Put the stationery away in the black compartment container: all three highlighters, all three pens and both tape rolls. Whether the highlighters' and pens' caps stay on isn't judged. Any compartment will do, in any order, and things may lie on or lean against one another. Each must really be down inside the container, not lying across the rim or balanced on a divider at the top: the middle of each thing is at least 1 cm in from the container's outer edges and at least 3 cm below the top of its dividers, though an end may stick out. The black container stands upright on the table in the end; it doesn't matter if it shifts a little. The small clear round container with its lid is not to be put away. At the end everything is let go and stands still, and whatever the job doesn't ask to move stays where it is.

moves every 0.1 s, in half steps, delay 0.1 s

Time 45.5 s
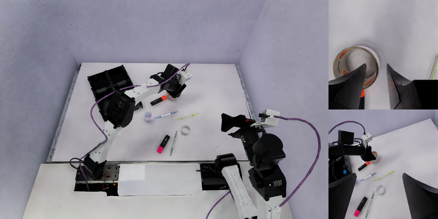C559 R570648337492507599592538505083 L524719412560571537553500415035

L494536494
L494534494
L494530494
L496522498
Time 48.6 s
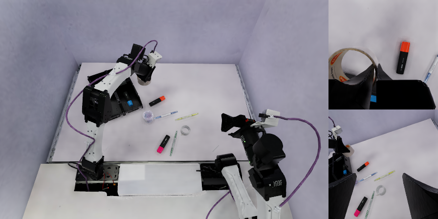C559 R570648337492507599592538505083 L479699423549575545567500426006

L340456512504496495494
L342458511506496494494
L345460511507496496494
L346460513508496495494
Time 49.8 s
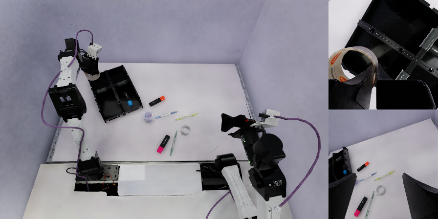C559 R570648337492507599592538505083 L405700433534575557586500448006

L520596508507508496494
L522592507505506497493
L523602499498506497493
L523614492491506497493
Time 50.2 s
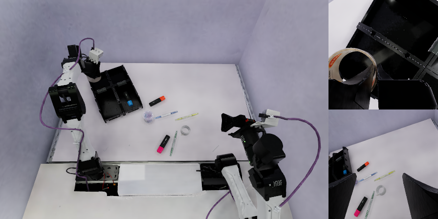C559 R570648337492507599592538505083 L406707436536569562585504447008

L517606479483504497493
L509598470478500495492
L505552482489500498514
L504504495500500500513
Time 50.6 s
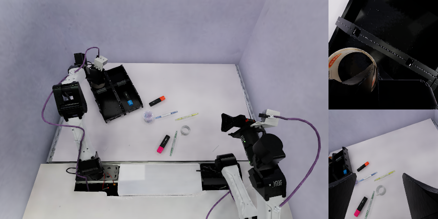C559 R570648337492507599592538505083 L408721434538573557583499445008

L503494498502500499512
L502494496
L503494498
L503492498
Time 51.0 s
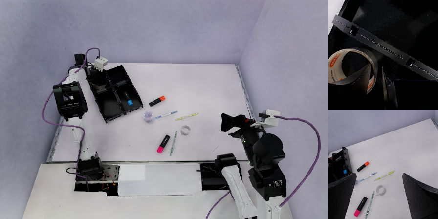C559 R570648337492507599592538505083 L408722434538573557584499445020

L503488501
L501486502
L502484503
L502484503
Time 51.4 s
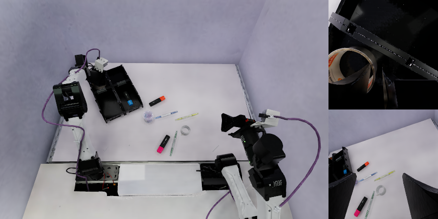C559 R570648337492507599592538505083 L408723433538573556584499445020

L502484503
L501486502
L501490502
L501494502
hold
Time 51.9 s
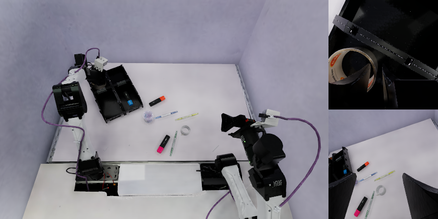C559 R570648337492507599592538505083 L408721434538573557584500445020

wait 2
L502472499
L502444499
L512402492
L519364490503504501500
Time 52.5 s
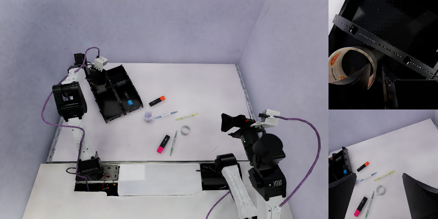C559 R570648337492507599592538505083 L408719433538573557584499445020

L558378464500510500540
L595412440496516501540
L635466414488522500540
L661510399479526502515
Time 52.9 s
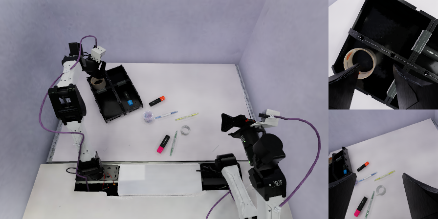C559 R570648337492507599592538505083 L414699431539570559582503442061

L663534395474524505511
L652536400477520508500
L643532401479518512500
L639528402481518515500
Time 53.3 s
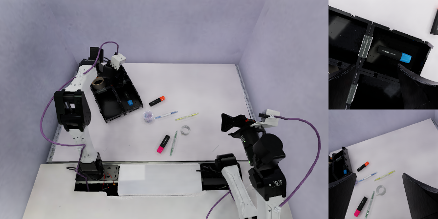C559 R570648337492507599592538505083 L441700415548575546571497429073

L636526405482518517500
L635530404482520519500
L633536400482520519500
L632540399483520521500
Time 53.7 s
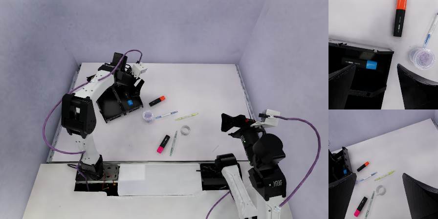C559 R570648337492507599592538505083 L466701401551579534559497420073

L629540398484520523500
L628536399487520523500
L628538404489520527500
L631538412492518527500
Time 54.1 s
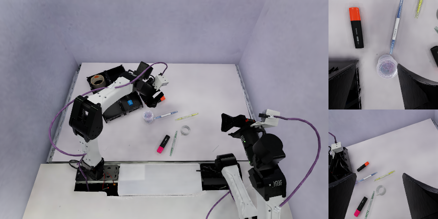C559 R570648337492507599592538505083 L490703384550584522546496411073

L634544419493518529500
L631550416493516529500
L627554416494516528500
L623556414496518527500
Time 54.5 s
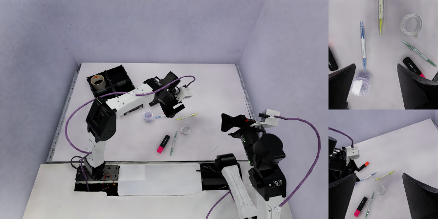C559 R570648337492507599592538505083 L515704370547587513532497405073

L601570429498516523500
L583584441499514520500
L542594465499506520500
L522592486499500517500
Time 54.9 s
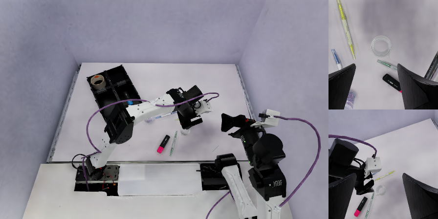C559 R570648337492507599592538505083 L534710357544590507520497402073

L507568503502498513500
L504548507504498509500
L502540506504498509500
L499540506504498509500
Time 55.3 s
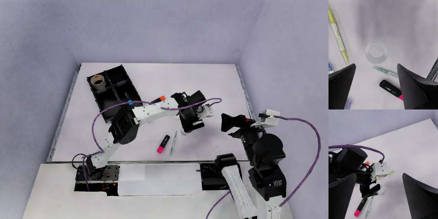C559 R570648337492507599592538505083 L536715356542591506519497402073

L496542505502498511500
L495542503502498511500
L494540502501498509500
L496530501500498507500
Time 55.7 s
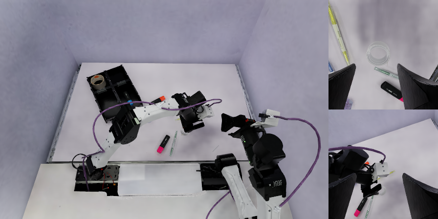C559 R570648337492507599592538505083 L536717357541591507520499402073

L496514498
L498504497
hold
L499500496
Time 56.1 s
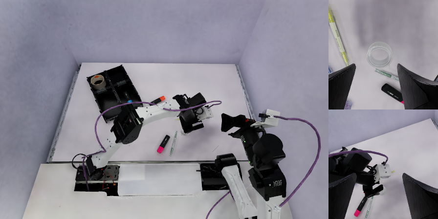C559 R570648337492507599592538505083 L535720358538592508521500402073

L499500496
hold
hold
L502496499
L502496499
L502496499
L502496499
hold
L500496500
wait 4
L503516498
L504534495
L504548495
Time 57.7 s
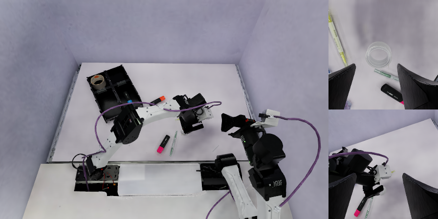C559 R570648337492507599592538505083 L535721357538592508521499402073

L505552497
L510542501
L509538503
L507532503
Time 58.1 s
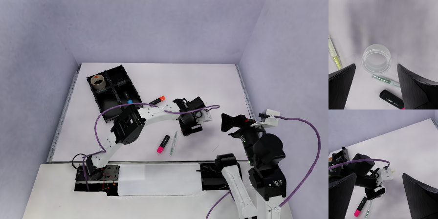C559 R570648337492507599592538505083 L535726356538592508521499402073

L503528501
L502524499
L501522497
L498522497
